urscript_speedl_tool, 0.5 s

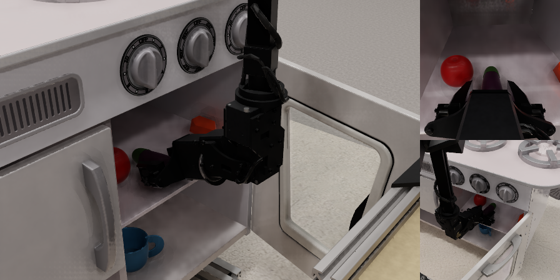R -60 346 550, -67 37 64, 69 1 72, 45. Camera 510, 0 49 87, 100 0 0

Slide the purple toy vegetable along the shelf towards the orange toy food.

speedl(in_tool([0.000, 0.000, 0.001, 0.02, 0.03, 0.02]), a=5)
rq_move(75)
